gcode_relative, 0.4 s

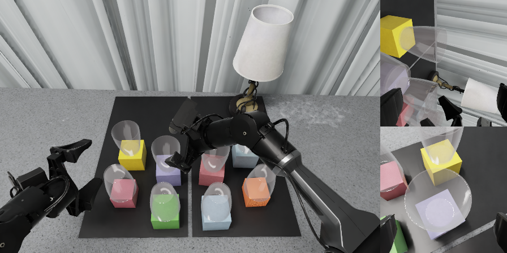R 338 35 178, 28 62 -73, 92 -40 1, 99. L 247 224 235, 89 -30 -34, 37 5 93, 99. Camera -22 4 699, 63 1 -77, 1 -100 0

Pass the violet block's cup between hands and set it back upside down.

T1 G91 G1 X0.2 Y-0.2 Z-0.1 A0.1 B0.1 C0.2 S99.8
